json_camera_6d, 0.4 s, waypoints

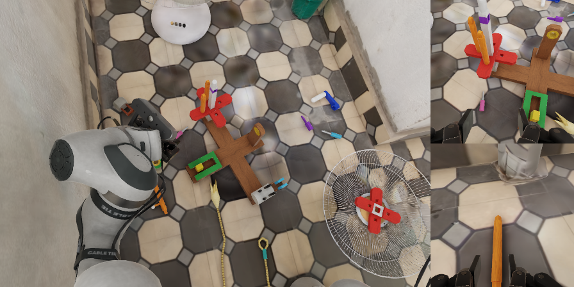R 999 248 992, -7 -47 88, 100 1 8, 38. L -131 -22 766, 35 -14 92, 70 70 -16, 59. Camera 1003, 8 -29 -95
{"right": {"position": [0.999, 0.248, 0.992], "rotation": [0.049, -0.885, -0.463, 0.997, 0.013, 0.081], "gripper": 0.038}, "left": {"position": [-0.131, -0.022, 0.766], "rotation": [0.622, -0.703, -0.345, 0.699, 0.697, -0.161], "gripper": 0.059}}

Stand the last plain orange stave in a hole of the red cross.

{"right": {"position": [1.000, 0.243, 1.001], "rotation": [0.049, -0.884, -0.465, 0.997, 0.014, 0.079], "gripper": 0.038}, "left": {"position": [-0.132, -0.022, 0.766], "rotation": [0.622, -0.703, -0.345, 0.699, 0.697, -0.161], "gripper": 0.060}}
